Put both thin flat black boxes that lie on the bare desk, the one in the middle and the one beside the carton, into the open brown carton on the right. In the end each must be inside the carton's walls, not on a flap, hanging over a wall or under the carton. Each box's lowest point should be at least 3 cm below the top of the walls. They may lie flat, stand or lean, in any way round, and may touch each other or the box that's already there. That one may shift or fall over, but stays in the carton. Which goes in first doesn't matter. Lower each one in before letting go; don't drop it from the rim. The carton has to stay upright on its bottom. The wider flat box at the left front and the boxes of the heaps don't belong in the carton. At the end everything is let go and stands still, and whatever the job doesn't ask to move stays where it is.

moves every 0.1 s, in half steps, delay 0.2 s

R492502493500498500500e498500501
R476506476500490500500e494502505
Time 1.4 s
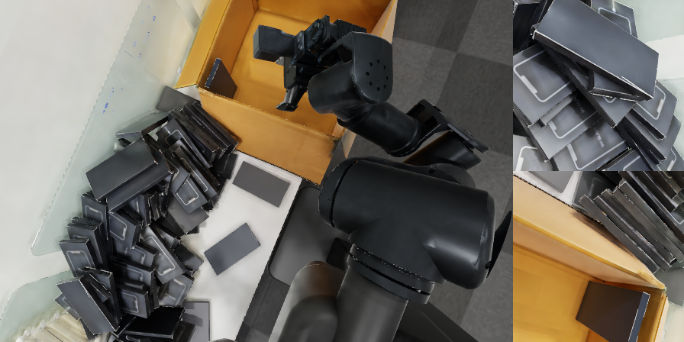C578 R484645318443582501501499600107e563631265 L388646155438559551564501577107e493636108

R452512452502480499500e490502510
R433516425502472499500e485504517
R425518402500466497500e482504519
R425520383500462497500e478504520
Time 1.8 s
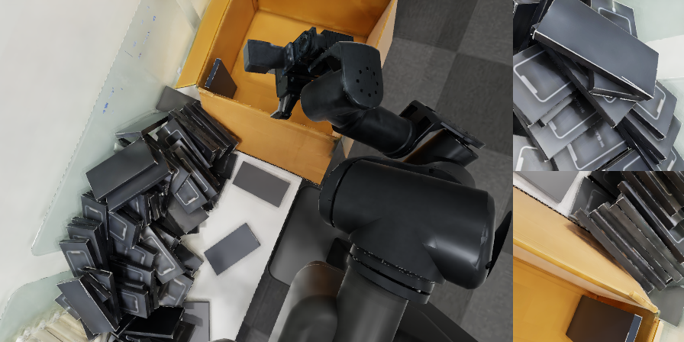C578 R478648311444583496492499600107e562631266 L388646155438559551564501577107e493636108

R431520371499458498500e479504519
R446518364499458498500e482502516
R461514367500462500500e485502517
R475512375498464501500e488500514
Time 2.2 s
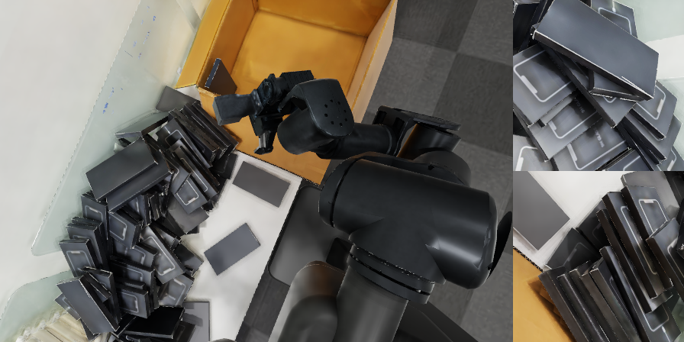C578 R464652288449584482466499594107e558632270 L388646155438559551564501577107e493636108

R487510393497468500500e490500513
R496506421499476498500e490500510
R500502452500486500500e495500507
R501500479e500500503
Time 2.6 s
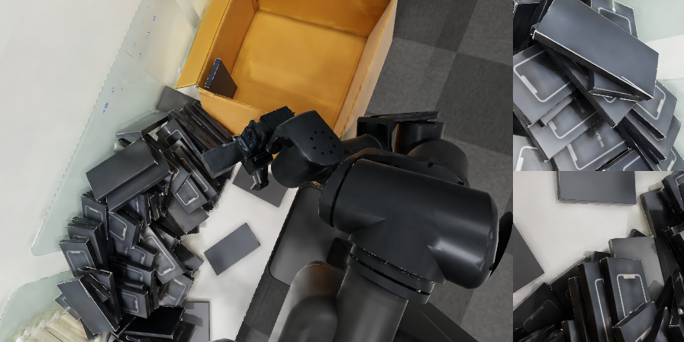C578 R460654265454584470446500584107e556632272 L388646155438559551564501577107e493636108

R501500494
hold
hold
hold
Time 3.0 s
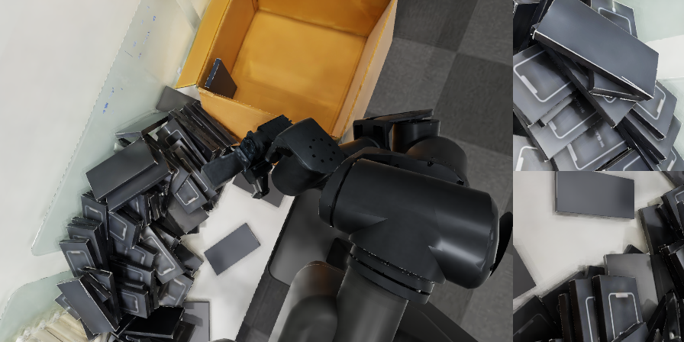C578 R460654261455584468442500582107e556632273 L388646155438559551564501577107e493636108

R498504497e497500500
R491516492e495504497
R484534482499500498500e491508492
R475548471496502498500e486512486
R468560459e484514482
R466570448e481516479
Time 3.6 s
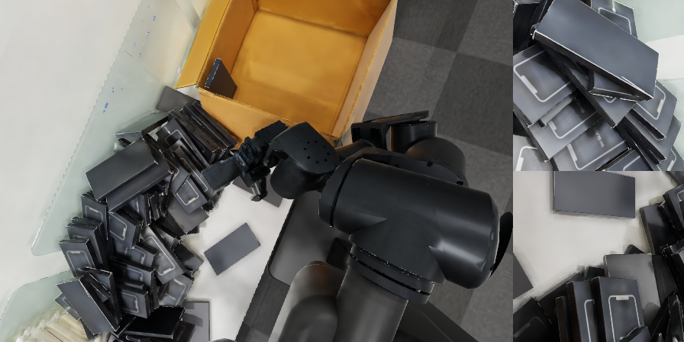C578 R458659258455584468443500582107e555633272 L388646155438559551564501577107e493636108

R466578435496498498500e479516476
R469582425e475518474
R470582417e473518473
R476578409e472518471
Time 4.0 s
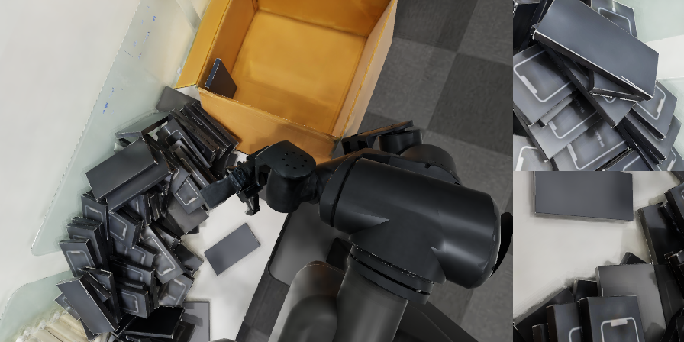C578 R451674248456583467443502582107e551636267 L388646155438559551564501577107e493636108

R481574405e470516472
R487568406502498499500e472514474
R492562409e472514474
R496552414502496499500e474512477
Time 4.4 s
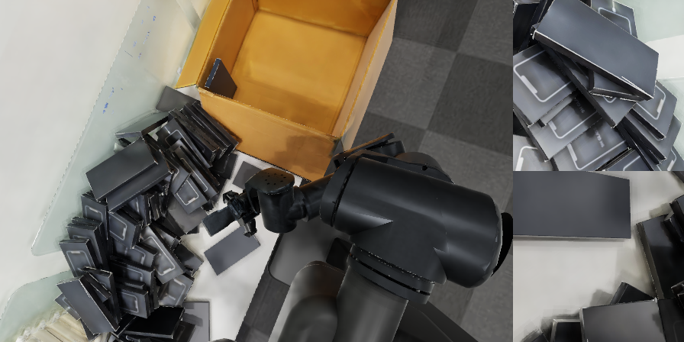C578 R446690230456584468444502582107e546639262 L388646155438559551564501577107e493636108

R501544428e477510480
R501532440503498500500e482506484
R502524458e486506488
R500512472e489504493
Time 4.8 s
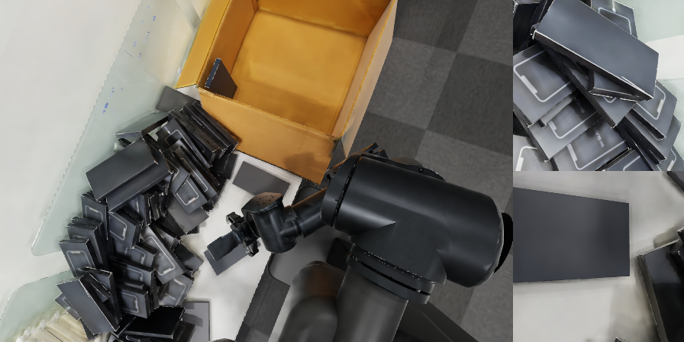C578 R446701214457584469443501582107e542641258 L388646155438559551564501577107e493636108

R498506488e495502497
R498500497
hold
hold
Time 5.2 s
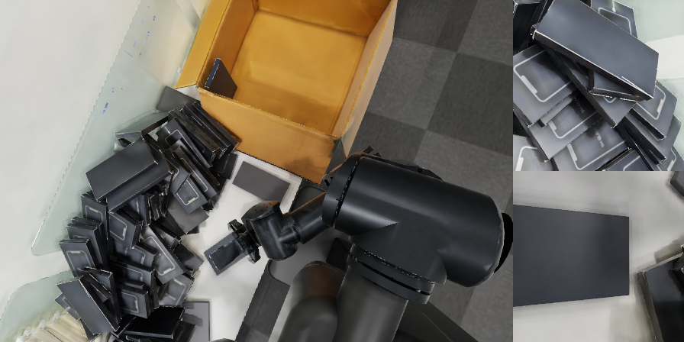C578 R447703210457585469442500582107e541641257 L388646155438559551564501577107e493636108

hold
R497500500500500500489
R497500500500500500489
R497500500500500500491
hold
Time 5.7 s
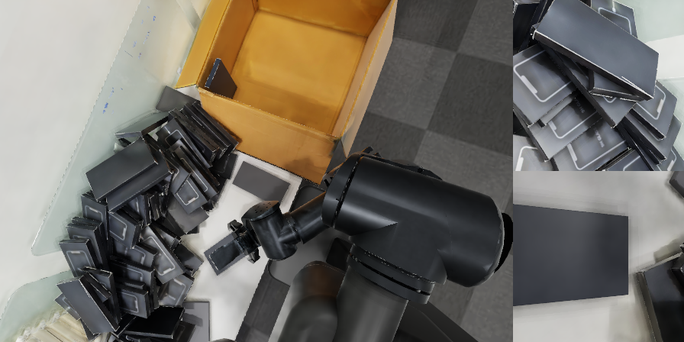C578 R447703210457585469442500582102e541641256 L388646155438559551564501577107e493636108

hold
hold
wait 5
R496510495500500500511
R491520492500500500511
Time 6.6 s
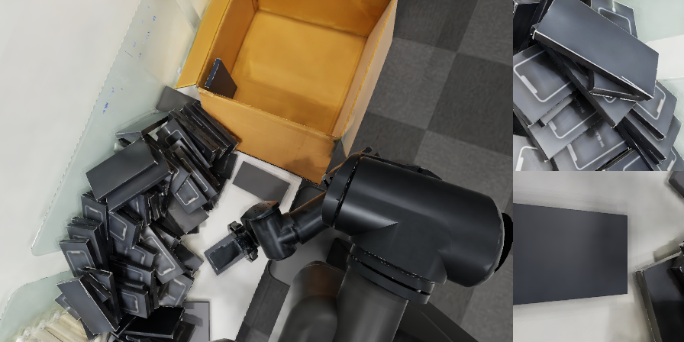C578 R446703210457585469442500582096e540641256 L388646155438559551564501577107e493636108

R487524490500500500509
R487524490
R488522492
R488524492
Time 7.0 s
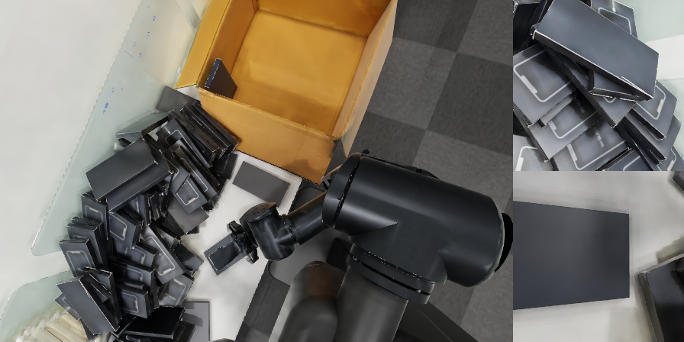C578 R445707208457585469442500582107e539642255 L388646155438559551564501577107e493636108

R485524491
R485524491e478502505
R489518493e480502511
R490514500
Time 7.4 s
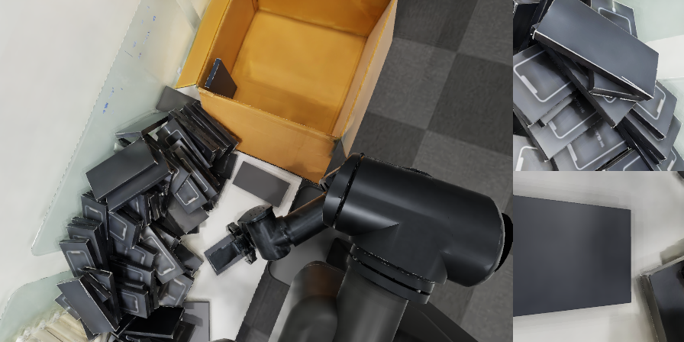C578 R442712206457585469442501582107e536642253 L388646155438559551564501577107e493636108

R492512499
R493512498
R492510496
R496506498500500500490
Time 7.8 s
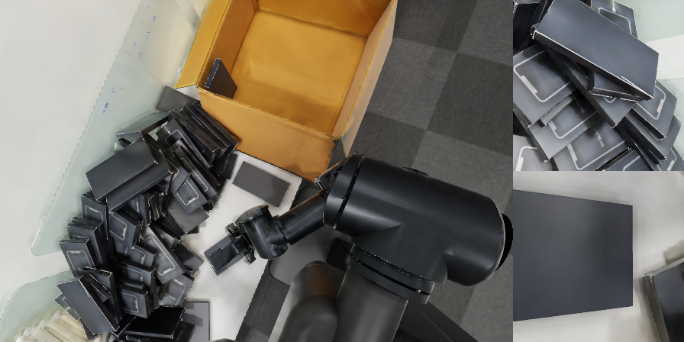C578 R441715205457585469442500582107e533643254 L388646155438559551564501577107e493636108

R497500500500500500490e493500508
R497498500501500502492e495500509
R498500504
hold
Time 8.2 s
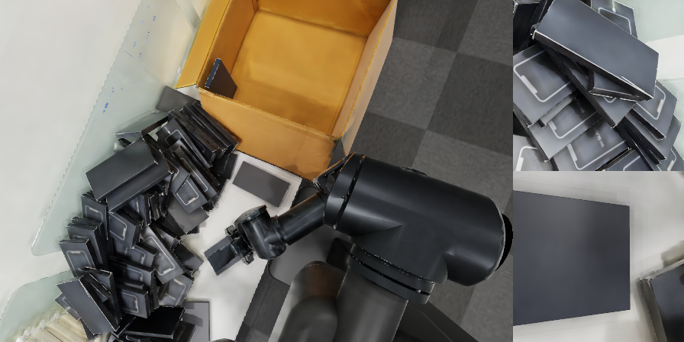C578 R440716204457585469442501582099e532643254 L388646155438559551564501577107e493636108

hold
hold
R501498502500500500460
R500496500500500500460
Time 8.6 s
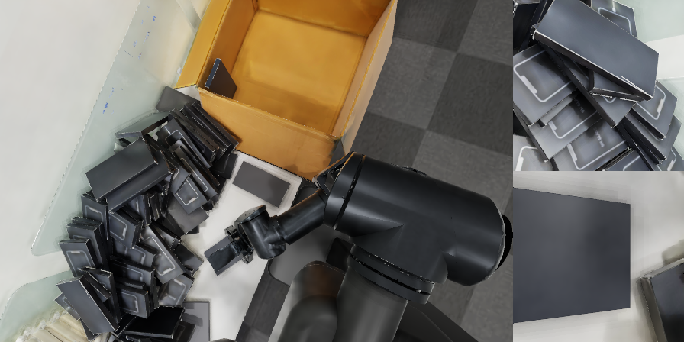C578 R440716205457585469442500581097e532643254 L388646155438559551564501577107e493636108

R500496500500500500460
R499498498500500500460
R509462524500502500460
R517426548500504500490
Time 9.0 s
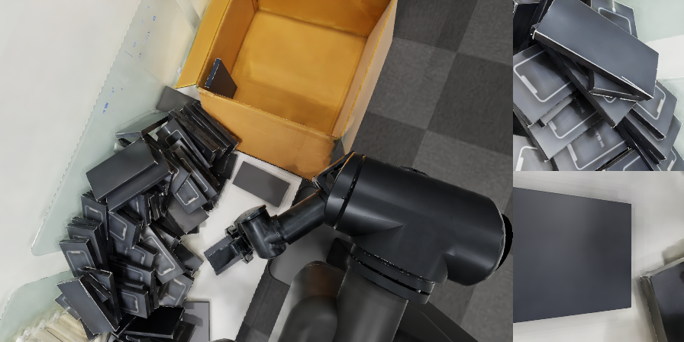C578 R440716205457585469442500582095e532643255 L388646155438559551564501577107e493636108

R520420571
R525430583498504501490
R526436591500506500490
R525436590
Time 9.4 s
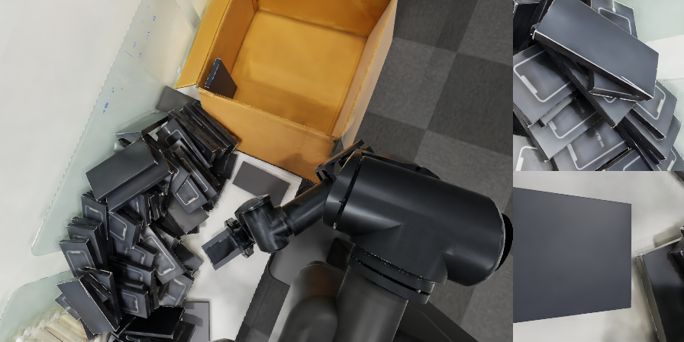C578 R443703215456585470443500582095e537641262 L388646155438559551564501577107e493636108

R527436589501504502490
R526436591501506502490
R528438590
R526436591503506500490
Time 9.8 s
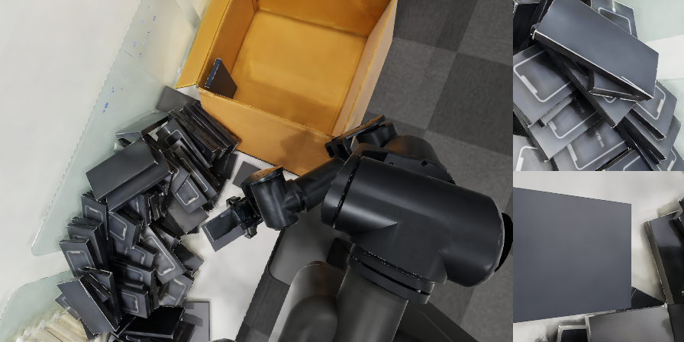C578 R449690232455585471446500584095e545636273 L388646155438559551564501577107e493636108

R528438593503506500490
R528438590500506500490
R529440594
R529440594503506500490
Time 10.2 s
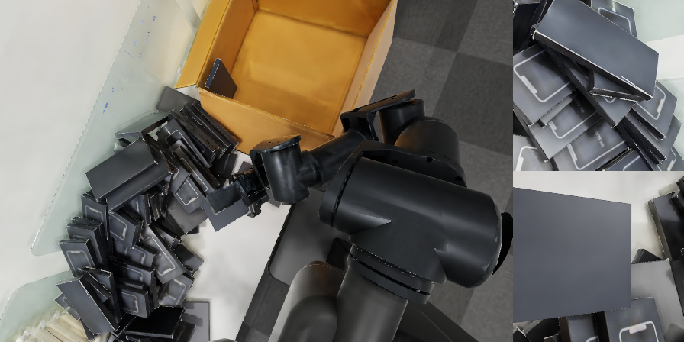C578 R454677250455585472449501586095e552628282 L388646155438559551564501577107e493636108

R530442593503506500490
R532442592
R532444595503506500490
R533444596503506500490
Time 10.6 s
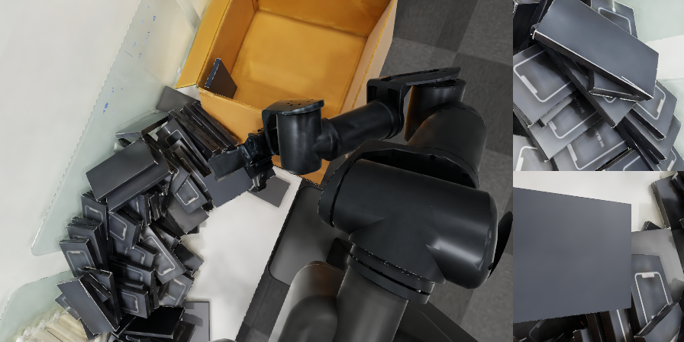C578 R460665268454585473451501587095e560620288 L388646155438559551564501577107e493636108

R533444594503506500490e540452512
R533444596503508500490
R534444598502506499490
R533444596502506499490
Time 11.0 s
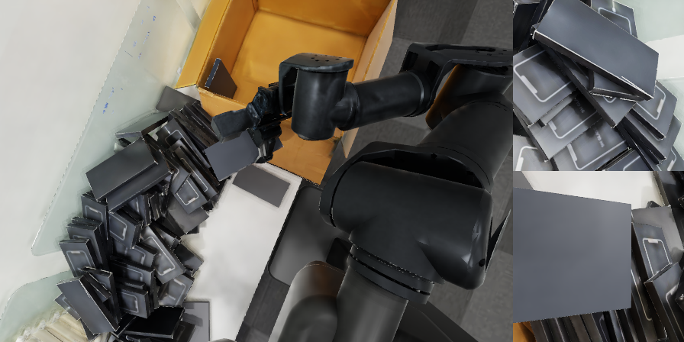C578 R466653286453584474453501588095e568611290 L388646155438559551564501577107e493636108

R531444598503506500490
R530444593503506500490
R520466558502506499490
R505488522
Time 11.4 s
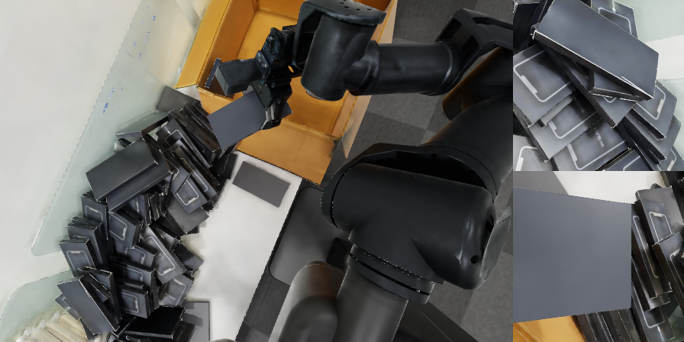C578 R472641304452584476456501590095e572605292 L388646155438559551564501577107e493636108

hold
hold
hold
R499502508501502502490e500502497
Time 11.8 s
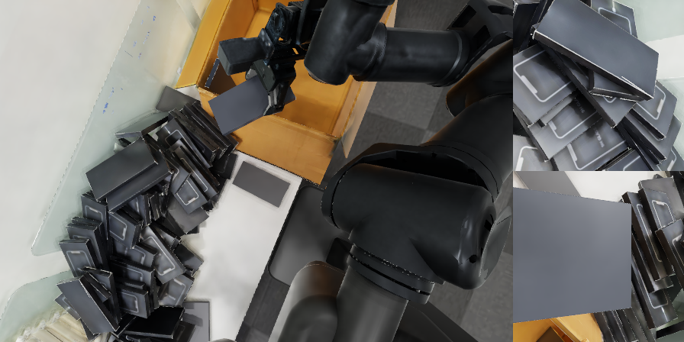C578 R474638309452585477457500591095e573604293 L388646155438559551564501577107e493636108

R497506528501506504490e499508496
R493514559502514506490e494518492
R494524586503522508490e488526492
R496532605503526510490e483532488
R502546618503530510490e477538487
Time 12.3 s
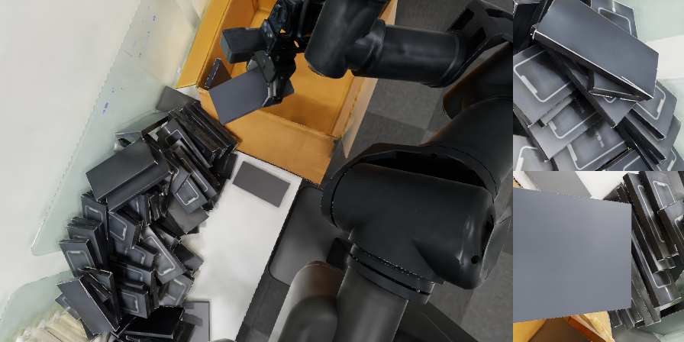C578 R473640318448584482464497593095e572606292 L388646155438559551564501577107e493636108

R510562625502534509490e472544487
R520576622501534507490e466546486
R525592613499532506490e460548485
R529606597497532502490e456548486
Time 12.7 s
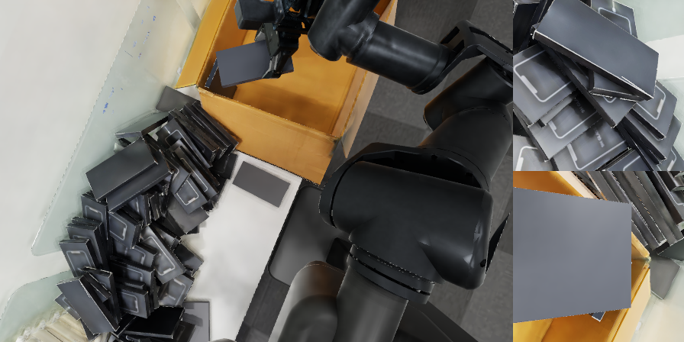C578 R474651342441581497485493599095e567613289 L388646155438559551564501577107e493636108

R528618577494528499490e450546488
R525626557494524499490e447542488
R520628535493520498490e447538488
R514626514491516495490e447534488
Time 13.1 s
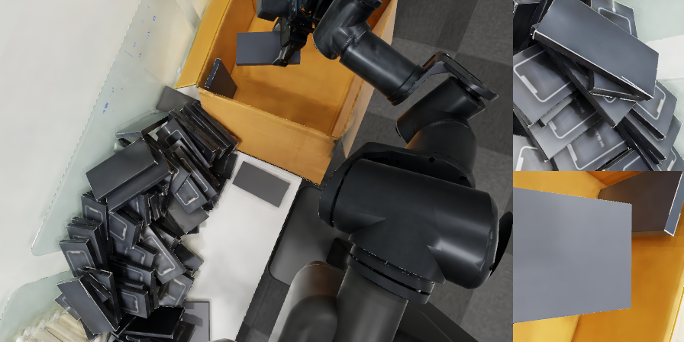C578 R481673362442581509506493600095e559622287 L388646155438559551564501577107e493636108

R507616499491510495490e448528493
R500600487492506496490e455524492
R496582482495506497490e463518491
R492560483495504497490e471514495
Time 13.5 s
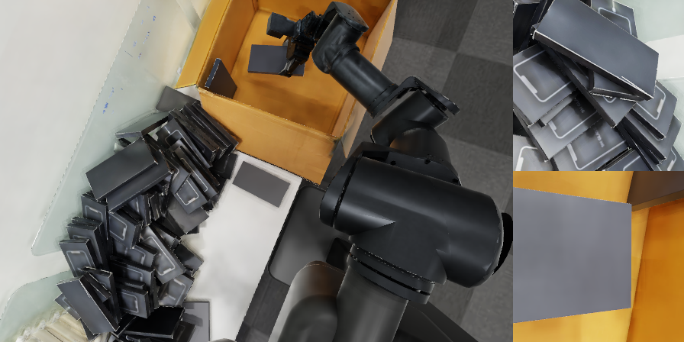C578 R485697365446583510515497599095e549628285 L388646155438559551564501577107e493636108

R493536488e480508498
R493512495e492502499
R496502498
hold
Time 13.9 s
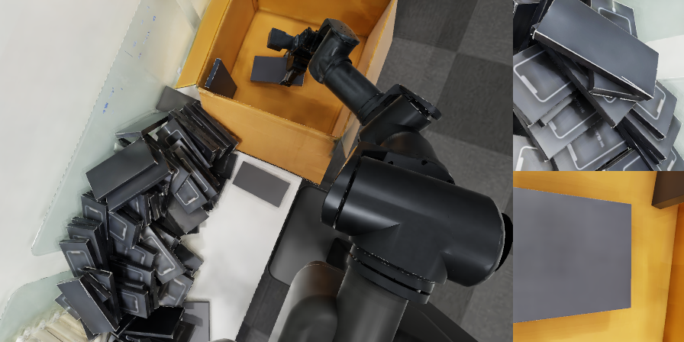C578 R485708363448585509517500598095e544630284 L388646155438559551564501577107e493636108

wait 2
R499510498
R499518498
R500524497
R499524498
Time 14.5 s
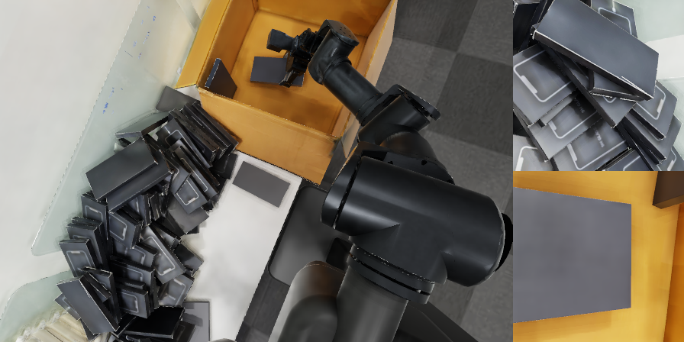C578 R485709363448585509517500599095e544630284 L388646155438559551564501577107e493636108

R499514498498500501514
R497504500498500501514
R498500501500500500511
R500500500500500500505
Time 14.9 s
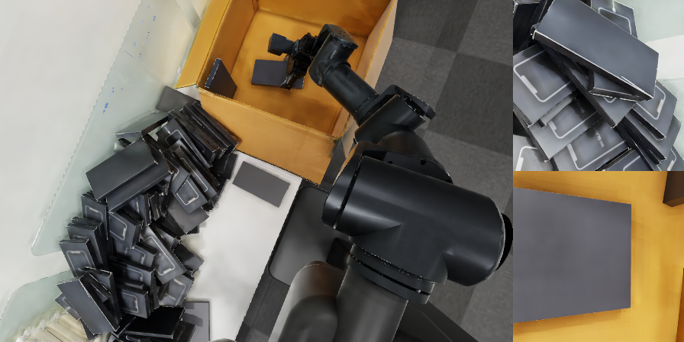C578 R485713362448585509517500598099e542631285 L388646155438559551564501577107e493636108

hold
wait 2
R503458498
R503418495
R499400486
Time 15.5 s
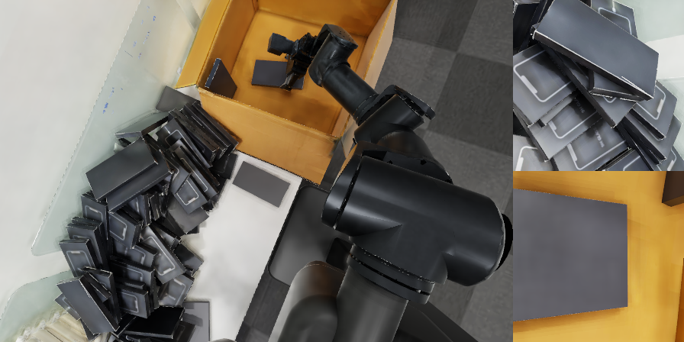C578 R484711362448585509517501598107e543631284 L388646155438559551564501577107e493636108

R496406472502502499500
R491408463
R489408460503504500500
R489410460
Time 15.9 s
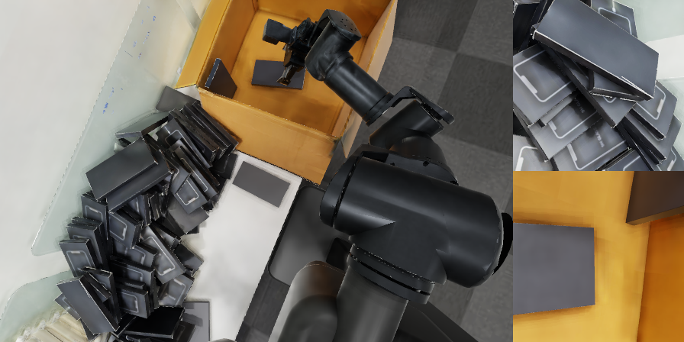C578 R483693358448585509519501598107e550630281 L388646155438559551564501577107e493636108

R486410460501504502500
R485408461
R485406461501502502500
R486406463503502500500
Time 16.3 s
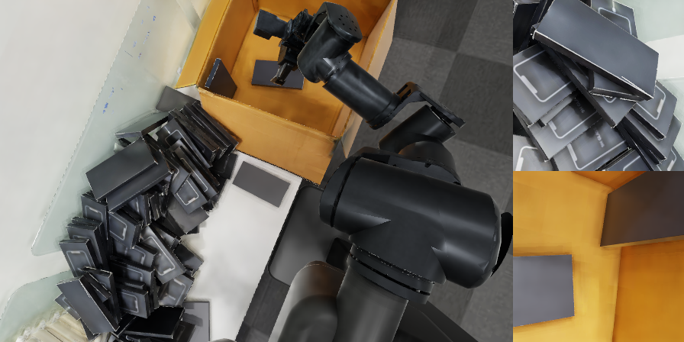C578 R481674350448585511522501598107e554630279 L388646155438559551564501577107e493636108

R486406463503504500500
R483406462
R482408461502502499500
R487442480
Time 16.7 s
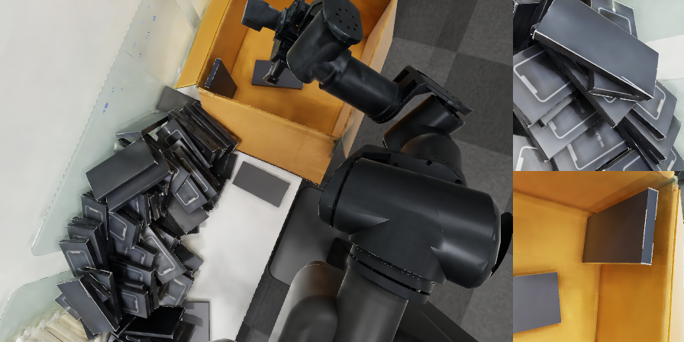C578 R478656342448585513525501597107e555627282 L388646155438559551564501577107e493636108

R483478485
R491494495
hold
hold
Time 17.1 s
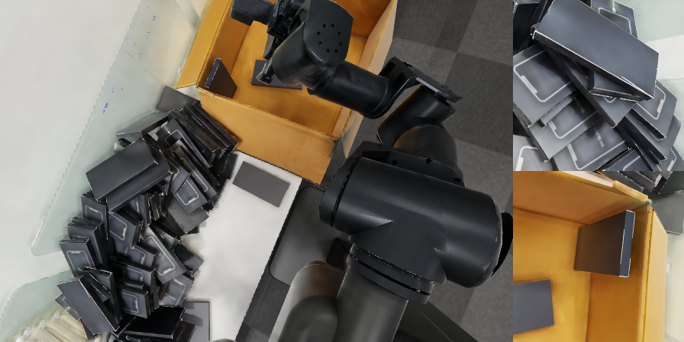C578 R476646338449585514526500597107e552626286 L388646155438559551564501577107e493636108

hold
hold
R500502500e499502496
R498502501501498502500e502502496
R496506498503496500500e503500498
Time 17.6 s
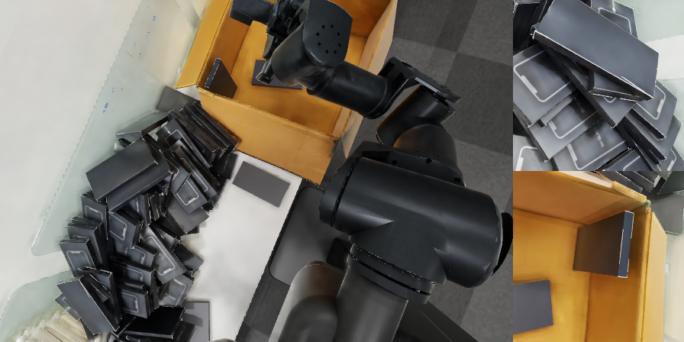C578 R476646338449585514526500597107e552626286 L388646155438559551564501577107e493636108

R497504500e506498501
R492508499503494498500e504496502
R489508499506492498500e507494502
R486512496506492498500e510494503
